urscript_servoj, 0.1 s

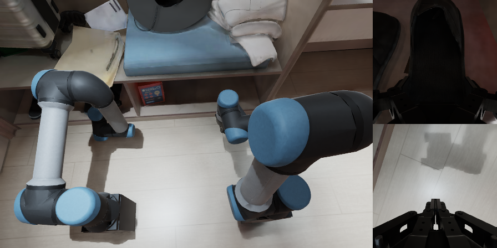R joints -174 -81 144 -154 -95 74, 339 -198 235, 4 -8 -100, -93 -38 -1, 1. L joints -186 -20 108 -223 -86 -4, 670 432 51, 71 0 -70, 0 -100 0, 77. Camera -108 -2 1175, 46 -2 -89, -6 -100 -1
servoj([-3.0378, -1.4141, 2.5058, -2.6906, -1.6528, 1.2891]) # right
rq_move(251) # right
servoj([-3.2480, -0.3406, 1.8797, -3.8994, -1.4975, -0.0755]) # left
rq_move(23) # left

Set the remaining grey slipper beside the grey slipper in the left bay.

rq_move(254) # right
servoj([-3.2470, -0.3350, 1.8751, -3.8973, -1.4963, -0.0769]) # left
rq_move(143) # left
